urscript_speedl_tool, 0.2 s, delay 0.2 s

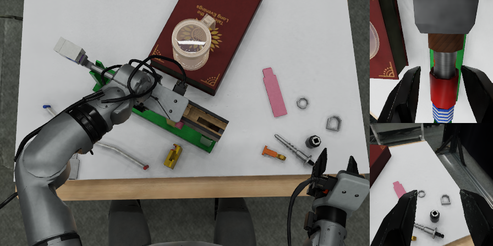R 271 740 74, 29 34 90, 95 0 -31, 44. L -69 835 212, 13 99 11, -47 16 -87, 42. Camera 952, 0 98 18, 100 0 0

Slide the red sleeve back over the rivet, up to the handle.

speedl(in_tool([0.000, 0.000, 0.000, 0.00, 0.00, 0.00]), a=5) # right
rq_move(117) # right
speedl(in_tool([-0.026, 0.003, 0.003, 0.00, 0.00, 0.00]), a=5) # left
rq_move(125) # left
